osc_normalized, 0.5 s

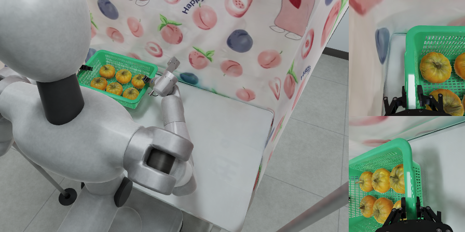R 490 102 114, 46 59 -66, 6 -76 -65, 17. L 457 428 118, 69 2 -72, 9 -99 5, 20. Camera -207 -351 960, 54 25 -80, 41 -91 0

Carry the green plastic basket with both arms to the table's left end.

[0.020, 0.046, -0.115, 0.002, 0.003, 0.008, 0.73, -0.003, 0.038, -0.117, 0.002, 0.004, 0.008, 0.62]
